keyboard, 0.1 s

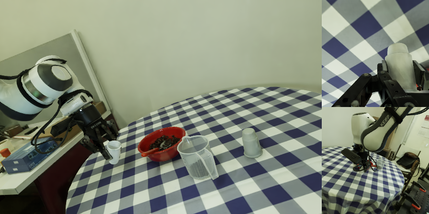R -254 289 597, 26 95 -17, 51 1 86, 41. Camera 362, -10 30 95, 95 32 0

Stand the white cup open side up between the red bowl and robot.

> f2 s13 k2 e1 l3 x40
